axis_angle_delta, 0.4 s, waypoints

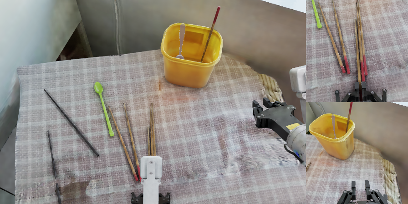R 437 -239 159, 81 15 -57, 15 -99 -4, 19. L 305 34 18, 62 -9 -78, -13 -99 1, 5. Camera 140 52 853, 44 -6 -90, -14 -99 0

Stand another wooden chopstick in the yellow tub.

right position: 0.0 0.0 0.0; gripper: 2.0
left position: 0.6 -0.1 1.2; rotation: 0.30 -0.75 -0.59 3.6; gripper: 0.0
